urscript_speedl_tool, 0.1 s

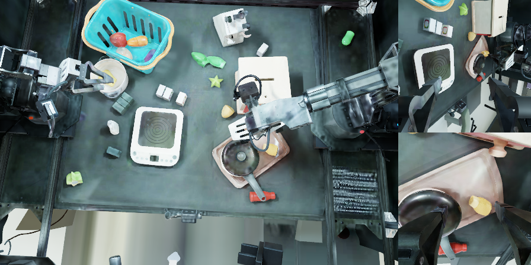R 174 845 191, 16 98 10, 95 -19 27, 61. L -242 707 286, 79 61 -5, 61 -79 -5, 62. Camera 942, 0 98 22, 100 0 0

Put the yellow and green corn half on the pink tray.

speedl(in_tool([0.047, -0.046, -0.002, 0.03, 0.20, 0.70]), a=5) # right
rq_move(0) # right
speedl(in_tool([0.000, 0.000, 0.000, 0.00, 0.00, 0.00]), a=5) # left
rq_move(0) # left
